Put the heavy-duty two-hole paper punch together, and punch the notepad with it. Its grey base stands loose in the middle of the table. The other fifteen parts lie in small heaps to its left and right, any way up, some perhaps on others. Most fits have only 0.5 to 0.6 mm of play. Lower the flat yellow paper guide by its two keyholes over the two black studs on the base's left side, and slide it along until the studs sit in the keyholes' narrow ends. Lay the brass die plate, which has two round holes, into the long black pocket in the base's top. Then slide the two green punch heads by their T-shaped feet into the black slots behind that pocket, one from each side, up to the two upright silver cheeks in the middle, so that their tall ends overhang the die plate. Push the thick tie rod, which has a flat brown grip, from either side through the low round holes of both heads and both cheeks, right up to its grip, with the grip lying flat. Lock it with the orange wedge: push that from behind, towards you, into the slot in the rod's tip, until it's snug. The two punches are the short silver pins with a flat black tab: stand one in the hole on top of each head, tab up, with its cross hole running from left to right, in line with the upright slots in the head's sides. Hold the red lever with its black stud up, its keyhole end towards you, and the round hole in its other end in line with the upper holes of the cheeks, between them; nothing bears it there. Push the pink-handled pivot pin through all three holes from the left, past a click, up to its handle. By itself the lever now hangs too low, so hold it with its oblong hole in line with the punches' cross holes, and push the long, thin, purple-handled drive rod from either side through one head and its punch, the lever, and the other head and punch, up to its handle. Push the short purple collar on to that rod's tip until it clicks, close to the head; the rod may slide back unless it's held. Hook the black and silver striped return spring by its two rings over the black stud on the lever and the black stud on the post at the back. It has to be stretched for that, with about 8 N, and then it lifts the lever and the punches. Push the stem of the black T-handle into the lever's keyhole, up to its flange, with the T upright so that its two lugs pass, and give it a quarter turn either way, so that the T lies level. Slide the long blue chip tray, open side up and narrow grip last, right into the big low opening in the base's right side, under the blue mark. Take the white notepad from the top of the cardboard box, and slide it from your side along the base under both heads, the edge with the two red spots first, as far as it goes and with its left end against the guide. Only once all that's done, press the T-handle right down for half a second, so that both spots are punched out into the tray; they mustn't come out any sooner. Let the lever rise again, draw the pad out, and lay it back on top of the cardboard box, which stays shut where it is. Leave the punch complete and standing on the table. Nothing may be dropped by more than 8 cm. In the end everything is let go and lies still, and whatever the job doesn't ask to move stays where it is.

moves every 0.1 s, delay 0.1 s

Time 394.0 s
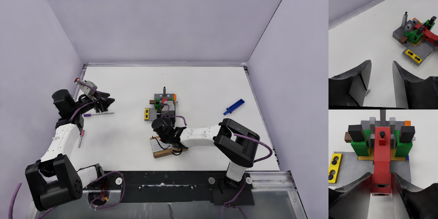C559 R503694358498531595600500502030 L438662365568514572572501431039

hold
hold
hold
hold
hold
R498499499
R498499499
R498499499
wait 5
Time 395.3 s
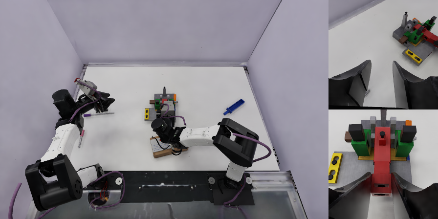C559 R503695358498531595600500502030 L438662365568514572572501431039

hold
hold
hold
hold
hold
hold
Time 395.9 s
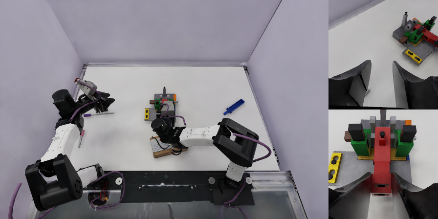C559 R503695358498531595600499502030 L438662365568514572572501431039

hold
R500499501
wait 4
R500500501
hold
R500500502
R501500503
R501499503
R500499503
R500499503
R500499504
R499499504
R498499504
R498499503
R498499503
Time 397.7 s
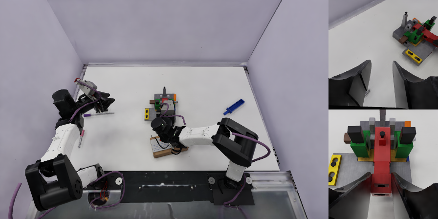C559 R503695359499531595600499501030 L438662365568514572572501431039

R498499502
R498499503
R499499504
R499500505500500500490
R500500506
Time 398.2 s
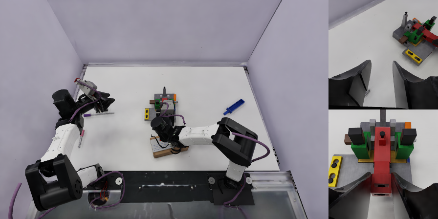C559 R503694360499531595600500501030 L438662365568514572572501431039

R500500506
R500500504
R500500503
R500500503
R500500503
R500500502
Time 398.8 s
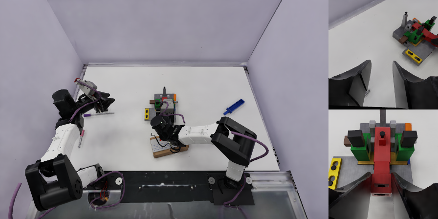C559 R503694361500531595600500500030 L438662365568514572572501431039

hold
hold
hold
hold
hold
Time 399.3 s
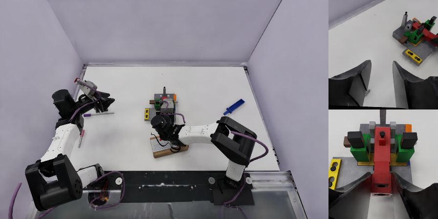C559 R503694362500531595600499501030 L438662365568514572572501431039

hold
R500500501
R500500503
R500500505
R499501506
R499501505
R499500504
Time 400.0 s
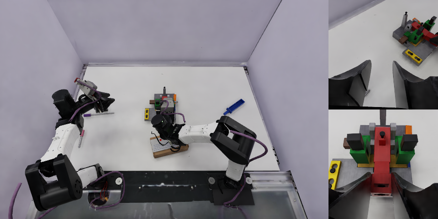C559 R503695363499531595600500501030 L438662365568514572572501431039

R499499503
R500499502
R499499502
R499499502
R499499502
hold
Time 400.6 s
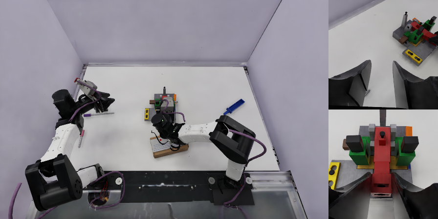C559 R503695364499531595600500501030 L438662365568514572572501431039

hold
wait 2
L486513500487490501493
L472526499474481501493
L461537495462474503495
L454544490455472504500
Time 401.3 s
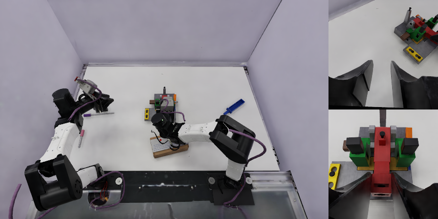C559 R503694364500531595600500501030 L435665365563522575577494437033

L453549484452472506500
L454552477450474507500
L455549471450477509500
L456542468451479511500
L456537465451482512500
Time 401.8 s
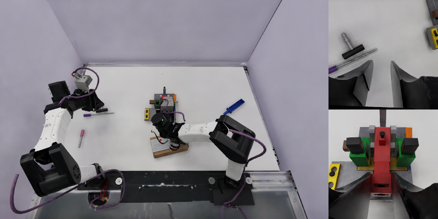C559 R503694364500531595600500501030 L420677363537563568593477471033

L457535462451484513500
L458531458450488514500
L458528456450490515500
L459523454449494515500
L459519453449496515500
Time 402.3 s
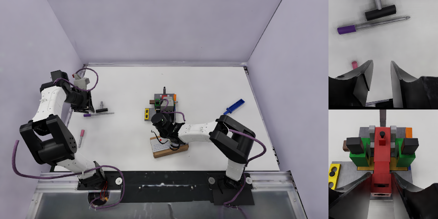C559 R503694364500531595600500501030 L404688358516594529599484499033

L460516456450499514500
L461513458451502513500
L470513464459503508500
L478513469467503504500
L489512467477502501500
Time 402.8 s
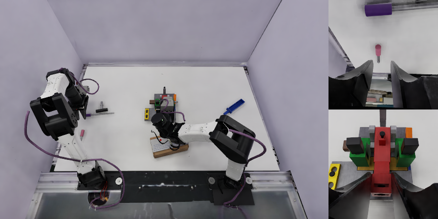C559 R503694364500531595600500501030 L391698353501598481600500504033

L496510467485501500500
L499504472490501499500
L500501476492501499500
L498494485496501500500
L498493487497501500500
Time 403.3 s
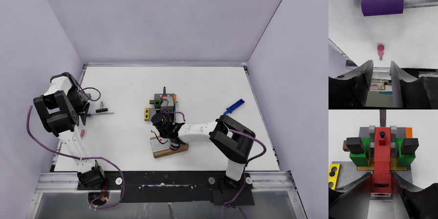C559 R503694364500531595600500501030 L390703347501595469600500504033

L498493486496501500500
L499492485496501500500
L499491487496500500500
L500491490
L501491493
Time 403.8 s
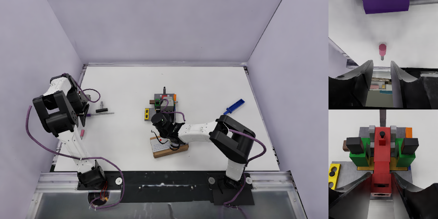C559 R503694364500531595600500501030 L389704345500594467600501503033

L501494496
L501497498
hold
hold
L500502501
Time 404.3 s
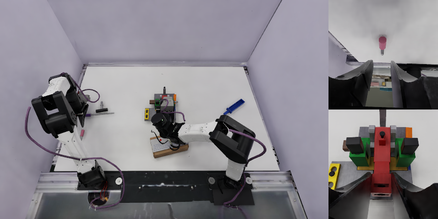C559 R503694364500531595600500501030 L389701344500594465600501503033

L500502502
L500502502
L500502502
L500501502
L500501502
L500501501
L500501501
L500501501
L500501502
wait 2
L501509494501501500500
L502516488502501500500
L503519484
L501517486503502500500
L497513495505502501500
L496512498506502502500
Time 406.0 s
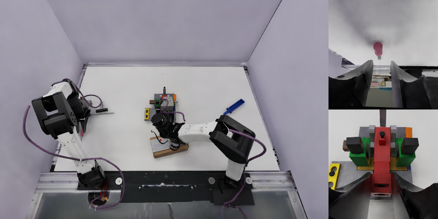C559 R503694364500531595600500501030 L391707338502593463600499503033

L497508499505501502500
L498507498503501501500
L498505498503501501500
L498506497503501501500
L499507495
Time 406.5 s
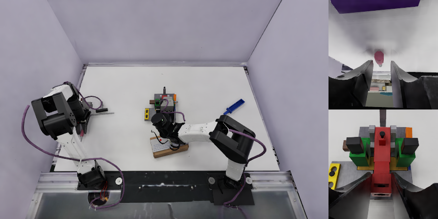C559 R503694364500531595600500501030 L390711338501594466600500502033

L499507495
L499504497
L498502498
L498499499
L498499499
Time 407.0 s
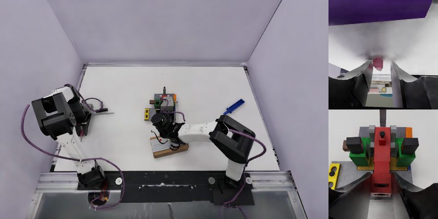C559 R503694364500531595600500501030 L391713337501594466600500502033

L498499499
L498499499
L499499499
hold
hold
L500500499499500500468
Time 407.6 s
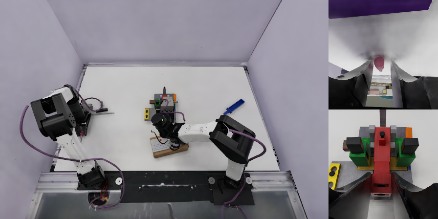C559 R503694364500531595600500501030 L390713337500595468600501502033

L500500499499500500468
L500500499499500500479
L501500499499500500488
L501500499499500500488
L501500499499500500488
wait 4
L502483500499498499490
L502467501499497499490
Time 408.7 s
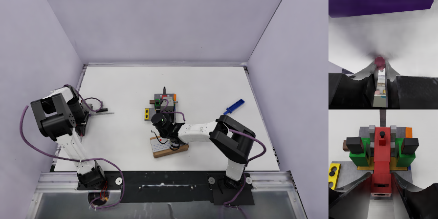C559 R503694364500531595600500501030 L390713336500595468600501502014

L517460513503489501490
L532459527508482503490
L554466537511468505490
L571474545512459504490
L578480553513451501490
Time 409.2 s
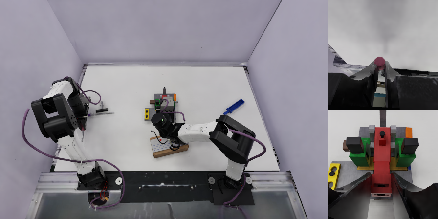C559 R503694364500531595600500501030 L397703342500596472599505516013

L578483558515447499490
L579488559511445497490
L580494557507445494490
L582493558505445492490
L583494558502446489490
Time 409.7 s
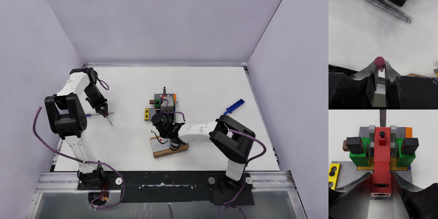C559 R503694364500531595600500501030 L425697359509599486576502565014

L583493556499447487490
L583490556498447486490
L582488554496450485490
L580487552494452484490
L569486548496461484490
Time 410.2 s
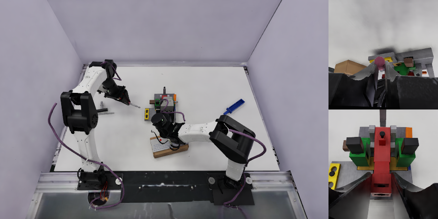C559 R503694364499531595600500501030 L454692375524597495531497595014

L558486543498469485490
L537502530499478489490
L522518521499485493490
L511527511498491495490
L507530504496495497490
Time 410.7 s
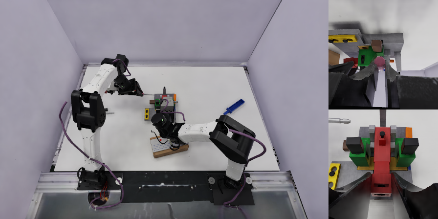C559 R503694364499531595600500501030 L469690385533594502501497600014

L507522505498497497490
L507514507499498496490
L507512507500499496490
L507511506499499496490
L508511505499499497490
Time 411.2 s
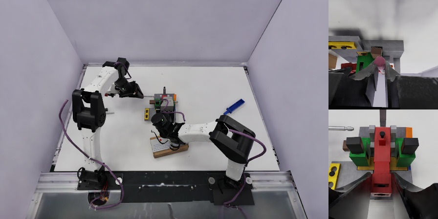C559 R503694364499531595600500501030 L469694385533594502499499600014

L507511504499499497490
L506510504499499497490
L505506502
L504502501
L502499500
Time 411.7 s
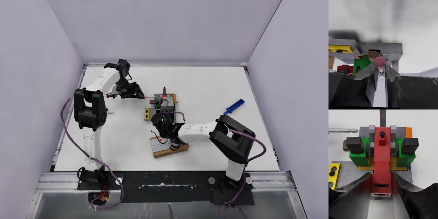C559 R503694364499531595600500501030 L470697386536593501497500600014

L501498499
L500498499
L500498499
L500498499
L500498499
hold
L500498499
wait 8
L503499500
L506500500500501500490
L506500500
L507500501
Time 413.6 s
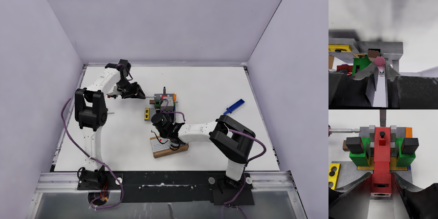C559 R503694364499531595600500501030 L472697386536593501498500600014

L507501502
L506501503
L505501504
L504501504
L503501504
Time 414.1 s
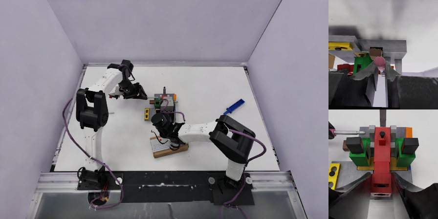C559 R503694364499531595600500501030 L474697385536593500499500600014

L503501505
L502501505
L501501505
L500501505
L500501505
L500501505
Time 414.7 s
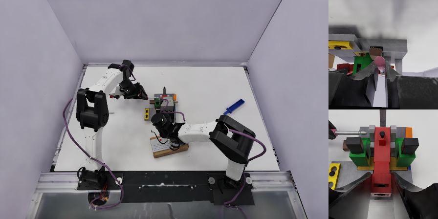C559 R503694364499531595600500501030 L475697385536593500499501600014

L500502504
L500503502
L499504500
L499503499
hold
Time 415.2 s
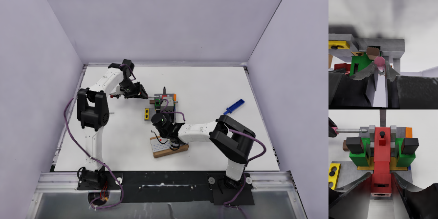C559 R503694364499531595600500501030 L475697386536593500498500600014

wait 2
L500500500
L501500500500501500490
hold
L502500500
L503500501
L503500502501501501490
L503500502
L504500501
L504500501
L504500501
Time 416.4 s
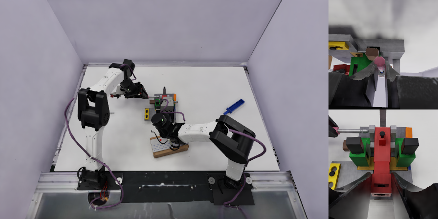C559 R503694364499531595600500501030 L476698386536593501499500600014

L503500501
L503500501
L504500501
L505500501
L506499501
L506499500
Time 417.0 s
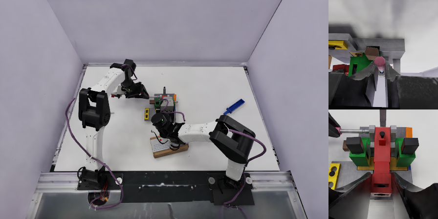C559 R503694364499531595600500501030 L477698387535593501499499600014

L505500500
L503500500
L503501500
L502500500
L502501500
L502501500
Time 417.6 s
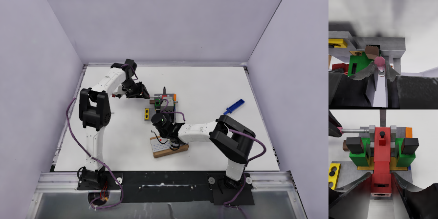C559 R503694364499531595600500501030 L478697386535594501499500600014

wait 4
L501501500
L503501500
L504501500
L504500500
L503500499
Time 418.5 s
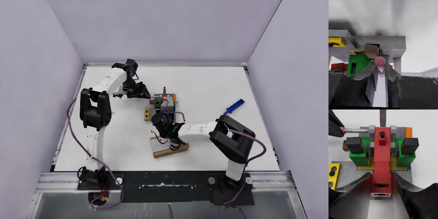C559 R503694364499531595600500501030 L479697387536593501499500600014

L503500500
L503500500
L503500500
L504500500500500499490
L505500500
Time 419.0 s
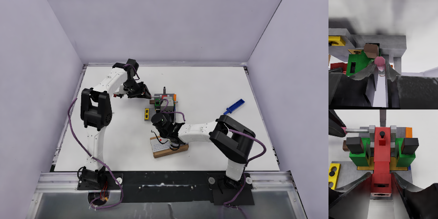C559 R503694364500531595600500501030 L480697387535593500499500600014

L506500500
L507500500
L508500500
L508500500
L508500500
L508500501
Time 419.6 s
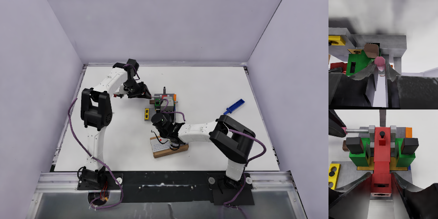C559 R503694364500531595600500501030 L480697386535594500499500600014

L508500501
L508500501
L507500501
L506500501
L505500501
L505500501
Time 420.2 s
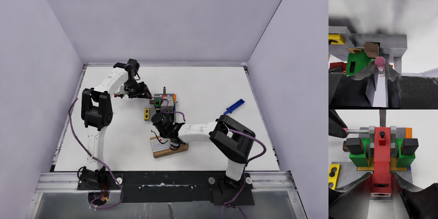C559 R503694364500531595600500500030 L481697386535594500498501600014

L505500501
R501501501 L505500501
R502501502 L505500501
R501501502 L505500501
R501501502 L505500501
R501502501 L504500501
R501501501
L494500500
L491500499
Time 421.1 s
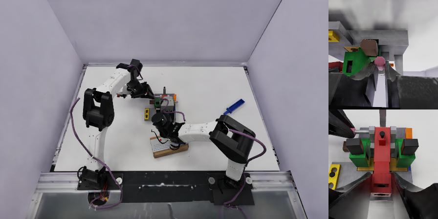C559 R503694365499531595600500501030 L484698387536593501500499600014

L492500499
L494500498
L494500498
L494500498
L495500498
L496499499
L497499499
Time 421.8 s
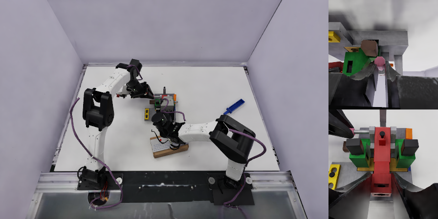C559 R503694365499531595600500501030 L484698387537593501500499600014

L498499499
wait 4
L503499499
L506499498
L509499498
L511499499
L513499499500500499490
L514499500
L515499500
L517499500
L519499501
L522499501
L524499501
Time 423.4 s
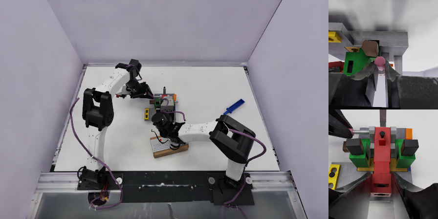C559 R503694365499531595600500501030 L483698387537593500499500600014

L526499501501501498490
L528499501
L531499501501501497490
L533499502501502497490
L536499502502502497490
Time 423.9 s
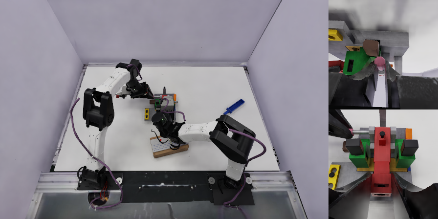C559 R503694365499531595600500501030 L484697386535593499497502600014

L537499502502502497490
L539500502503502496490
L539500502503502496490
L539500503503503495490
L539500503503503495490
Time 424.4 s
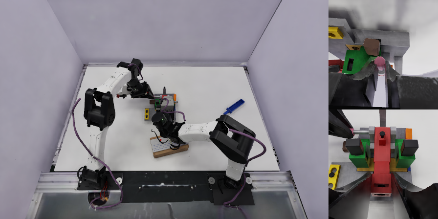C559 R503694365499531595600500501030 L484697386533594498496503600014

L539501503504503494490
L539501503504503494490
L539501503504503494490
L539501503504503494490
L539501503504503494490
L542499502504504493490
L545497501504505491490
L548494500505505490490
L551492500505506489490
L551493500505506489490
L551493500505506489490
L551493500505506489490
L551493500505506489490
L551493500505506489490
L551493500505506489490
L551492500505506489490
L551493500505506489490
L552492499505506489490
L553491499505506488490
L553491499505506488490
L553492499505506488490
L553491499505506488490
L553491499505506488490
L553491499505506488490
L553491499505506488490
L553491499505506488490
L553491499505506488490
L554491498505506488490
L554491496504507488490
L554491497504507488490
L554491497504507488490
L554491497504507488490
L554491497504507488490
L554491497504507488490
L554491497504507488490
L554491497504507488490
L554491497504507488490
L544486497506507488490
L534482498507507489490
L530483498507506489490
L526484499507506489490
L523485499506506490490
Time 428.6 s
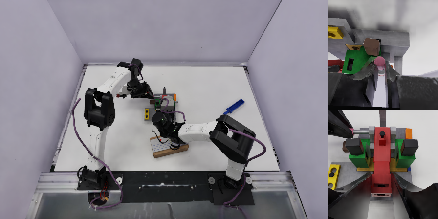C559 R503694365499531595600500501030 L484697386534594499496503600014

L519486499505505491490
L516488499505505492490
L513490499504504493490
L509491499504504495490
L506493499503504496490
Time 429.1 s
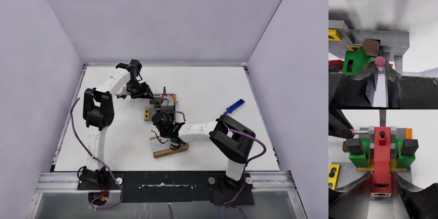C559 R503694365499531595600500501030 L484698386538593499497502600014

L506493499503503497490
L504494498503503498490
L503495497503503498490
L501496497502503499490
L499496499503502500490
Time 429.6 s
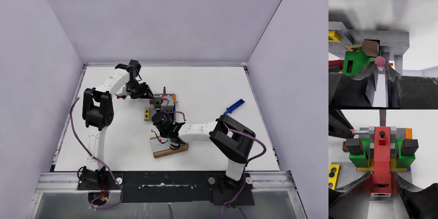C559 R503694365499531595600500501030 L484698386540592499498502600014

L496497500503502500490
L496497500503502501490
L496497500503502501490
L495496500502501502490
L495496500502501502490
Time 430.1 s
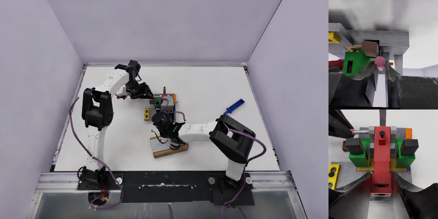C559 R503694365499531595600499501030 L484698387541591500499501600014

L495496501502501502490
L495496500502501502490
L495496500502501502490
L496496500502501502490
L496497500502500502490
L496496500
L496496500
L496496500
L497496500
L497496500
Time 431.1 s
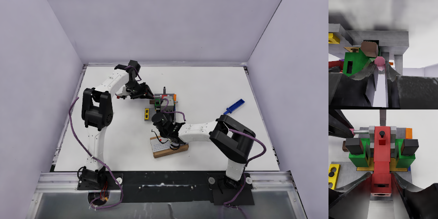C559 R503694365499531595600499501030 L484698387541591500499500600014

L497497500
L501497499500500501490
L506497499
L508497499
L508498499
